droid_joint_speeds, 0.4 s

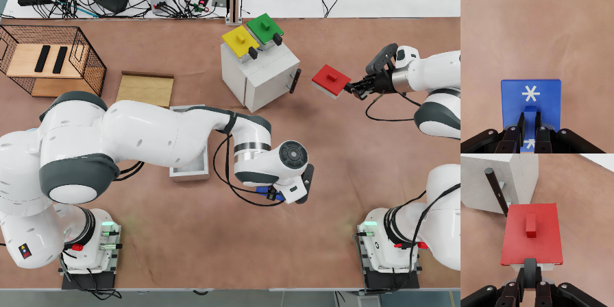R joints -101 67 96 -154 -78 143 6, 463 -405 207, 38 42 -82, 74 -67 0, 17. L joints -60 34 -22 -103 19 133 17, 136 -119 96, 2 0 -100, -95 31 -2, 15. Camera -90 27 1044, 34 0 -94, 0 -100 0

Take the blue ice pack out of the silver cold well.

[0.00, 0.00, 0.00, 0.00, 0.00, 0.00, 0.00, 1.00, -0.06, 0.17, 0.01, 0.14, 0.06, 0.01, -0.03, 1.00]
